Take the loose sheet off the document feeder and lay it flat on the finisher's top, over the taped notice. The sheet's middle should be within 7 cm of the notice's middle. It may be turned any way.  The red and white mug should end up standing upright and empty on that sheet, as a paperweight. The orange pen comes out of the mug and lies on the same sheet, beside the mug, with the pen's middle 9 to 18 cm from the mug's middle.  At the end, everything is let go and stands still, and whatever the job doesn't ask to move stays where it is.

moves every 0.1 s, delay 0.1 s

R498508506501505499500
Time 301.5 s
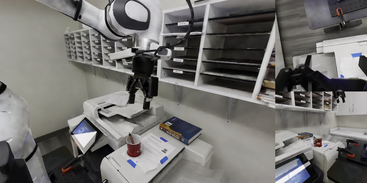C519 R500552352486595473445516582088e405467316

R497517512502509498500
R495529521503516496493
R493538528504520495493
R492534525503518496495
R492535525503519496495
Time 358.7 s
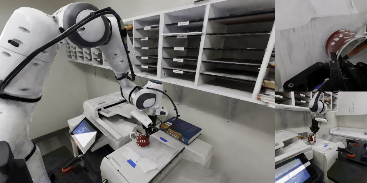C519 R514632417490599507438488577006e458487354

R510514503500500496495
R510513503500500496495
R511511503500500495495
R511508503500500495495
R511506503500500495495
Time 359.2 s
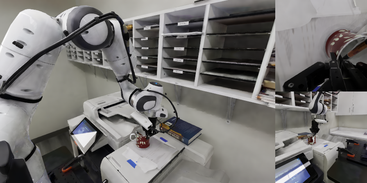C519 R514635417490599507438488577006e460489355

R510505503500500496495
R510504503500500496495
R509504503500500496495
R508504503500500496495
R504504503
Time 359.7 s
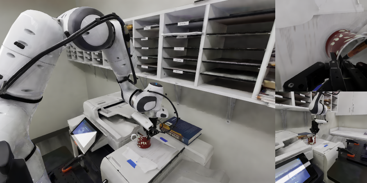C519 R516635417492599507437489577006e460489355

R501502502
R500501502
hold
hold
hold
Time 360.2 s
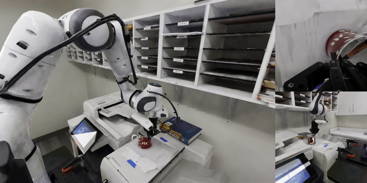C519 R516636418494600507437490577006e460490356

hold
hold
hold
R500501499500500500529
R500501499500500500529
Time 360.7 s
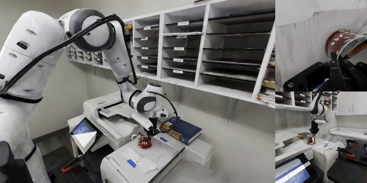C519 R516636418494600507437491577007e460490356

R499501499499500501527
R499500498499499501517
R499499498499499501508
R499499499
R499499499
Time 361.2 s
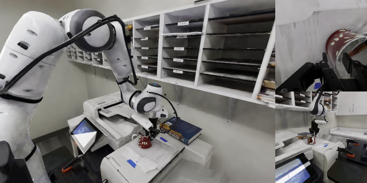C519 R517636418494600507437491577035e461490356

R499499498
R499499498
R499499499
hold
hold
R499487500
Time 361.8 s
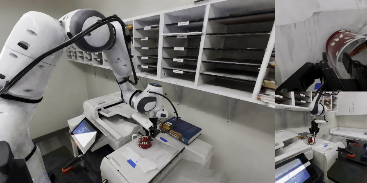C519 R516636418493600507437491577035e460490356

R499475500
R498462500499500500500
R496451500499501501500
R491456503495503504500
R486464506492505508500
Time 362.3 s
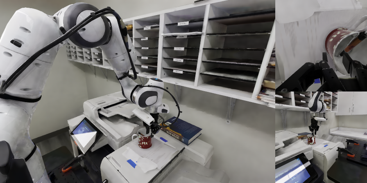C519 R517628418492600505437492577035e458487355

R482478510489506511500
R483490512487507511500
R489498510490506509500
R493504510491505507495
R496507508492505507495
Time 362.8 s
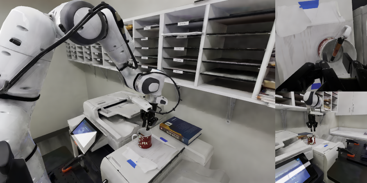C519 R511619421480598492442495581034e455486357

R496506508491505507500
R497505509492505506500
R496504510492504506500
R495504511493504506500
R497504509495503505500
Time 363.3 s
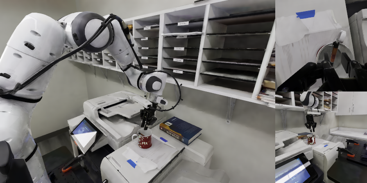C519 R508620422471594483446499584030e458491361

R500504507497503503500
R501504505498502501500
R501503504
R500503504
R500502504
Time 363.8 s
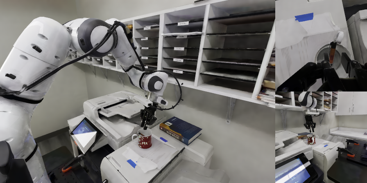C519 R508620424468592480447500585030e460494363

R500502503
R500502501
hold
hold
hold
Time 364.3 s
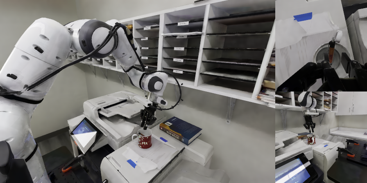C519 R508621424468592480448501585030e460495364

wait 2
R499510501501497500500
R498520502501495500500
R498521502501494500500
R499524503501494500500
R500524503502495500500
R501522503503495500500
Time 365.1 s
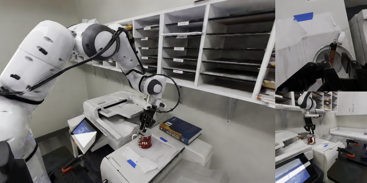C519 R506626424468592477445502584030e461497366

R502518502503496499500
R502515502503496499500
R502512502503497499500
R501511502503497499500
R501512501503497499500
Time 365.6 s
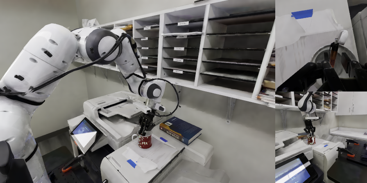C519 R506632424468592476444502583030e463500367

R501512500503497499500
R501512500503497500500
R501509500503497500500
R501506500503497499500
R502504501503497499500
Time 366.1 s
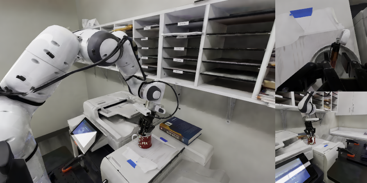C519 R505635424468592476444502583030e464501368

R502503501503497499500
R501503501503497499500
R501503501503497499500
R500503500503498500500
R499502498
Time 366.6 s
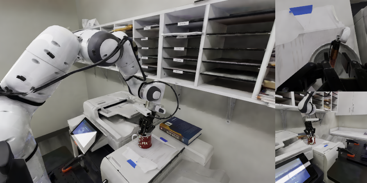C519 R506635424469592477443501582030e464501368

R498501498
R498500499
R498498500
R498497500
R499497500
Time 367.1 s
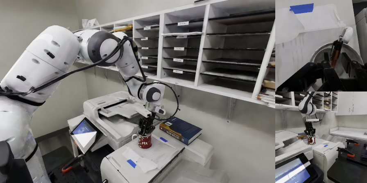C519 R506636424469592477442501581030e464501368

R499497500
R499497500
R499497500
R499497500
R499498499
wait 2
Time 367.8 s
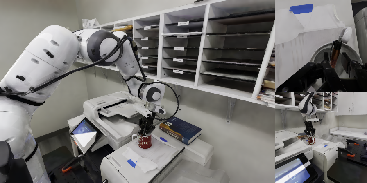C519 R506636424469593478442500582030e464501367

hold
hold
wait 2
R499500501500500500471
R500500501500500500471
R500500501500500500474
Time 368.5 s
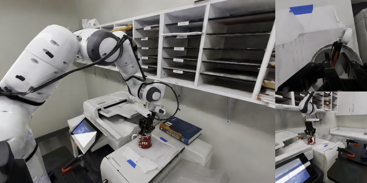C519 R506635424469592478442500582022e463501367

R500500500500500500484
R500500500500500500486
R500500500500500500486
R500500500499500500486
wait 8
R495488496
R491475493
R487461490501500498490
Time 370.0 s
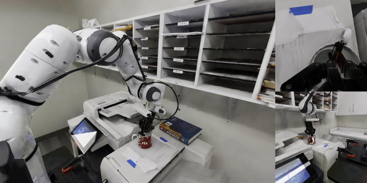C519 R505635424468592478442500582015e463499367

R483450488502499497490
R483438487505498492490
R484431487508497489490
R490436486511496486490
R497444484513495485490
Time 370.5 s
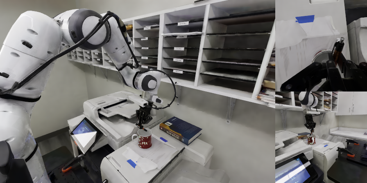C519 R502616422475595481440501580015e454487360

R509464478514493485490
R519481473514492485490
R530498470514491486490
R536508468513491487490
R540513469512491488490
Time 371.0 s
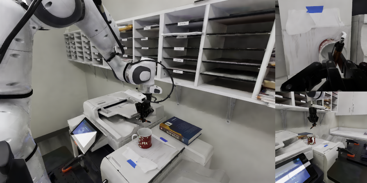C519 R508605416493600495434499575015e442475349

R529510478509493491490
R529509481509493491490
R531509483510492490490
R536512481512491489490
R537521479512492489490
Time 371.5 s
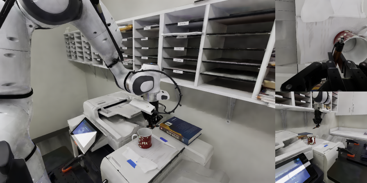C519 R520609408505600506428499569015e444475345

R536529479512492489490
R528529486510493491490
R520536493509495492490
R515541498508496492490
R512544501508496492490
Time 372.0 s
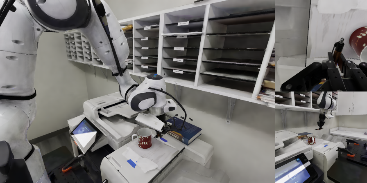C519 R530619400514597519423499564015e451479344

R509548501507497493490
R508550501507497493490
R508549501507498494490
R507538501506499495490
R508533502505499495490
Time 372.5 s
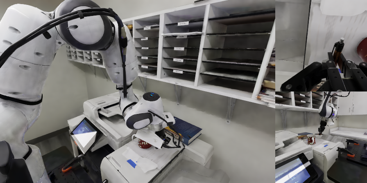C519 R530635400519595526421499561015e465488343

R509527503505499495490
R510524504504498495490
R511522504504498495490
R512519504503499496490
R511517504503499496490
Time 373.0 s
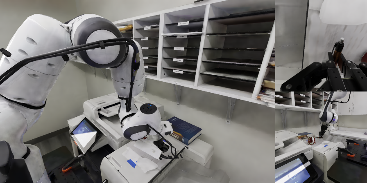C519 R530645400522593530421499561015e473496341

R511514504502499497490
R510513503502499497490
R510512502501499497490
R510512502501498497490
R510511501501498497490
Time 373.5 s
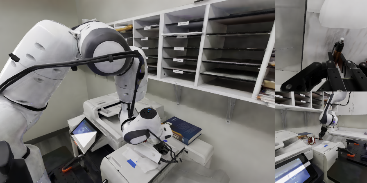C519 R530649401522593531421498561015e476500341

R511508501501499497490
R511506500501499496490
R510504499501499496490
R510503499501499497490
R509503499501499497490
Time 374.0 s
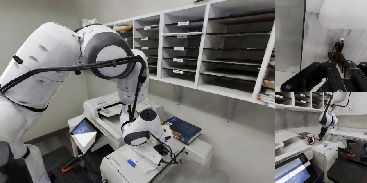C519 R530651401522592531421498561015e478502342

R508503499
R505503499
R502502501
hold
hold
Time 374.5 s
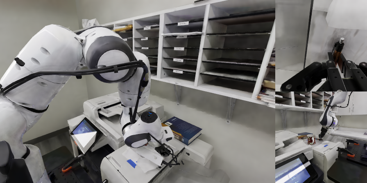C519 R532652400524592532420500560015e479504341

hold
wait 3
R499500500500500500520
R499500500499500500520
R499500499499500500519
R499500499499500500510
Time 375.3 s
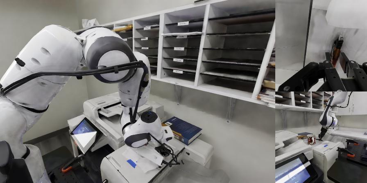C519 R533652401524591532420500560028e479504341

hold
hold
hold
hold
hold
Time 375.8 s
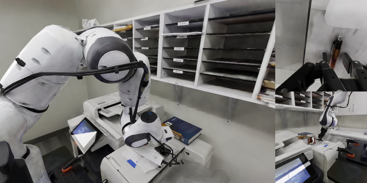C519 R532652401524591532420500560034e479504341

R501499498
R500499498
R500499498
R498485495
R495471491
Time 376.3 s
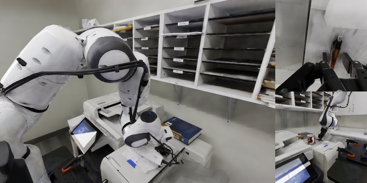C519 R532652401524592532420500560034e478503342

R492450488497500503515
R487433485495500506515
R484421484491500509537
R482415484488501511528
R480424486487502510539
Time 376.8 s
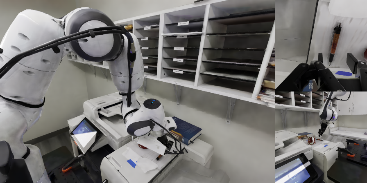C519 R533636399521594528419501558053e468491341

R480435489489503509532
R482459490492502506522
R486482488495502504513
R490497487496502503500
R492505489497502502500
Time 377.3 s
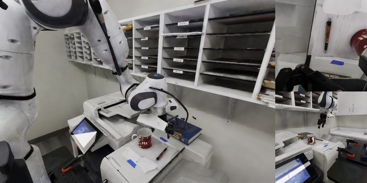C519 R530616398514597519419500559088e449477342

R493505492497501502500
R494503494
R495502496
R497500497
R499499498
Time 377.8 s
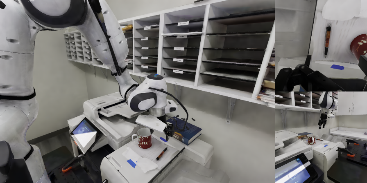C519 R529617396512598516420500560088e449477341

R500498499
R500498499
R501498499
R501498499
hold
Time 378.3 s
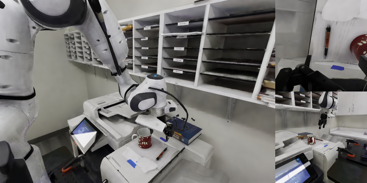C519 R528617396512598516420500560088e449476341

hold
hold
hold
hold
hold
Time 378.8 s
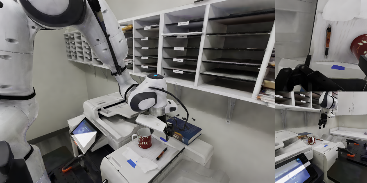C519 R529617395512598516420500560088e448476341

hold
hold
hold
hold
hold
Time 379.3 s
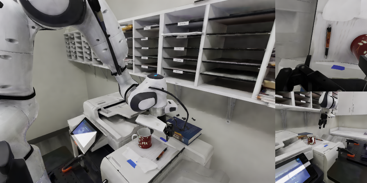C519 R529617395512598516420500560088e448476341

hold
hold
hold
hold
hold
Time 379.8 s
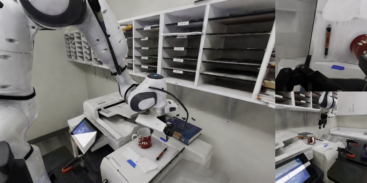C519 R528617395512598516420500560088e448476341

done
